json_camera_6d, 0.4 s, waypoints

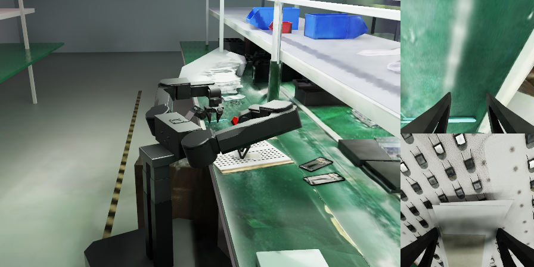R 196 93 1929, -3 94 33, 5 -33 94, 75. L 77 -72 2365, 0 94 35, -94 12 -31, 45. Base. Camera 776, 0 -94 -34
{"right": {"position": [0.196, 0.093, 1.929], "rotation": [-0.998, -0.043, 0.035, 0.047, -0.329, 0.943], "gripper": 0.075}, "left": {"position": [0.077, -0.072, 2.365], "rotation": [0.330, 0.328, -0.885, -0.944, 0.116, -0.308], "gripper": 0.045}, "base": [0.000, 0.000, 0.000]}

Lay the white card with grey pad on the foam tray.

{"right": {"position": [0.187, 0.073, 1.955], "rotation": [-0.999, 0.005, -0.050, -0.049, -0.324, 0.945], "gripper": 0.055}, "left": {"position": [0.077, -0.072, 2.365], "rotation": [0.330, 0.335, -0.883, -0.944, 0.115, -0.309], "gripper": 0.045}, "base": [0.000, 0.000, 0.000]}
